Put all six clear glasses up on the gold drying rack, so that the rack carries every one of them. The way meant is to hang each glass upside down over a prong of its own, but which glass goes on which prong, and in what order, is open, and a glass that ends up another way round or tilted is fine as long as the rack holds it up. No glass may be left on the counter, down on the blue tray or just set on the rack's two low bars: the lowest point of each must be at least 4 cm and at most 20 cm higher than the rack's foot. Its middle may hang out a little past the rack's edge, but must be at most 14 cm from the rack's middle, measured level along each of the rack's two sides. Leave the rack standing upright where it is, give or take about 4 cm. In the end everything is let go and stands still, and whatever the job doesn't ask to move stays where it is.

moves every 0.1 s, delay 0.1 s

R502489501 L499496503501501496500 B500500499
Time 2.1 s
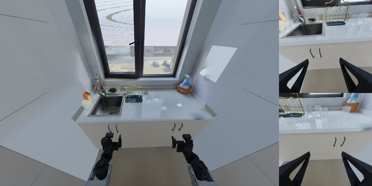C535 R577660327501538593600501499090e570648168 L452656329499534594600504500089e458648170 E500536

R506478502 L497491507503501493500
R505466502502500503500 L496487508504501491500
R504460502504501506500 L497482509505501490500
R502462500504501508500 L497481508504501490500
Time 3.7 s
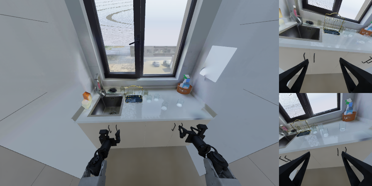C535 R583630330493526596598522501090e574651176 L451648333510525596598480496089e458650173 E500536

R505497504e511501503
R504500502e511500501
R503501501
R502502501
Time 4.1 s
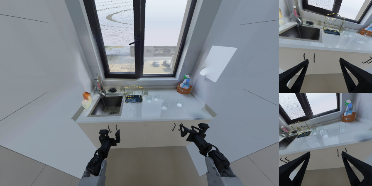C535 R584629331493525597597523501090e575651177 L451648333509525596598480496089e457650173 E500536

R502502500
R502502500
R501502500
R501502500
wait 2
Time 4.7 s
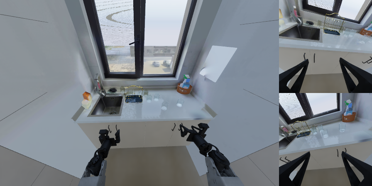C535 R584629331493525596597523501090e576651177 L451648333509525596598480496089e457650174 E500536

hold
B505500500
B510499500
B515499500
B518499500
B520499500
